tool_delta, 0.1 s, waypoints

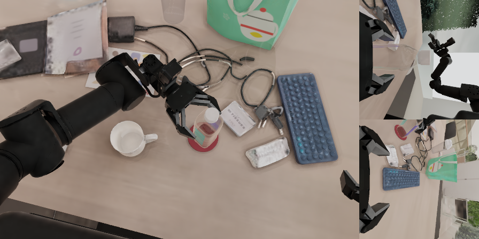R 406 628 88, -12 59 80, 99 5 11, 107. L 70 694 200, 69 14 -71, -72 0 -70, 83. Camera 810, 0 95 30, 100 0 0

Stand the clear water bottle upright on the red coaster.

L504499495500500500523
